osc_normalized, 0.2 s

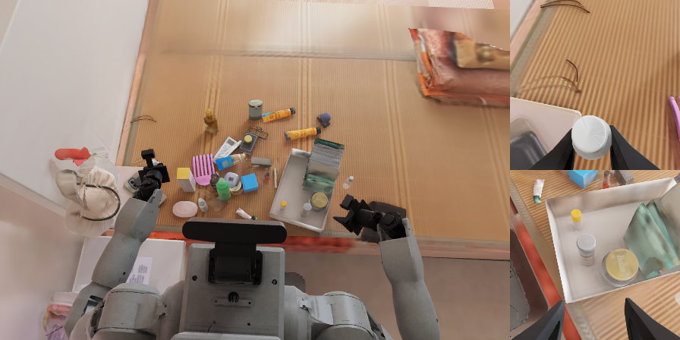R 359 -319 197, 36 60 -71, 86 -50 1, 49. L 528 372 123, 71 18 -68, 25 -97 0, 27. Camera 21 -38 1378, 38 2 -93, 5 -100 0

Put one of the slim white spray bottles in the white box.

[0.000, 0.000, 0.000, 0.000, 0.000, 0.000, -0.11, 0.029, -0.087, 0.138, 0.005, 0.008, -0.029, 1.00]
